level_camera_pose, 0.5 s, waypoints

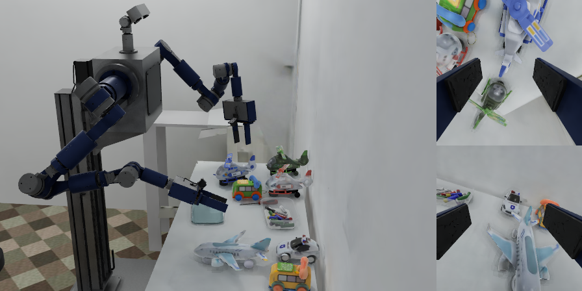R 13 707 1391, 93 35 -9, 1 -28 -96, 86. L 102 690 1950, 12 99 -12, -64 17 75, 62. Camera 868, 0 34 94, 100 0 0
R503677598593535491501472404086 L526672738512599488436517575062

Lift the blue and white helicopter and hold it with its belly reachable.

R503677597593536491501472404086 L524682732500600500457500590061
